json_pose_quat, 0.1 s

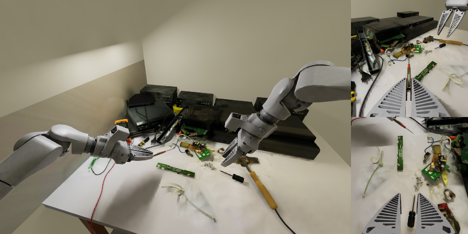R 292 -181 113, 10 34 -93, 94 -34 -2, 42. L 335 144 90, 35 -73 -58, -90 -44 2, 9. Base. Camera -115 28 586, 84 0 -54, 0 -100 0
{"right": {"position": [0.292, -0.181, 0.113], "rotation": [0.113, -0.806, -0.562, -0.144], "gripper": 0.042}, "left": {"position": [0.335, 0.144, 0.090], "rotation": [0.248, 0.757, -0.468, 0.383], "gripper": 0.009}, "base": [0.000, 0.000, 0.000]}

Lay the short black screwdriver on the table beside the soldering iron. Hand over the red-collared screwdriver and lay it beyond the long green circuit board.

{"right": {"position": [0.298, -0.154, 0.121], "rotation": [0.136, -0.786, -0.580, -0.164], "gripper": 0.044}, "left": {"position": [0.334, 0.126, 0.093], "rotation": [0.263, 0.734, -0.505, 0.371], "gripper": 0.000}}
